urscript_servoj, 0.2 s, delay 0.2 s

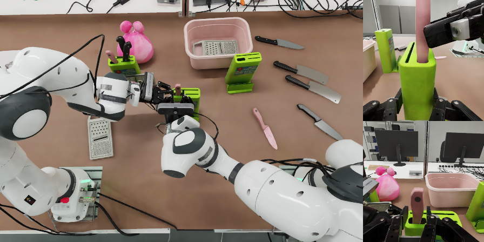R joints -50 -41 120 -115 -56 134 124, 343 46 237, 94 -3 -33, -2 -100 2, 34. L joints -38 20 2 -136 -114 122 156, 362 56 134, -3 -94 -34, -100 3 0, 49. Camera -45 29 1035, 32 1 -95, -1 -100 -1
servoj([-0.8681, -0.7207, 2.0877, -2.0002, -0.9780, 2.3378, 2.1675]) # right
rq_move(151) # right
servoj([-0.6644, 0.3440, 0.0329, -2.3766, -1.9909, 2.1297, 2.7222]) # left
rq_move(108) # left

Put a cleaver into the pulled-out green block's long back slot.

servoj([-0.8645, -0.7157, 2.0894, -1.9977, -0.9777, 2.3308, 2.1661]) # right
rq_move(152) # right
servoj([-0.6631, 0.3447, 0.0340, -2.3786, -1.9913, 2.1239, 2.7255]) # left
rq_move(228) # left
